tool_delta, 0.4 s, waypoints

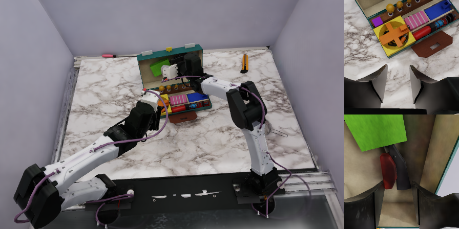R 43 764 732, -43 35 83, -13 -94 33, 51. L -91 741 402, 25 51 82, 96 0 -29, 42. Camera 890, -1 88 48, 100 2 0

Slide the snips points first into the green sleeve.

R504497514504505491459 L500500500500500500499
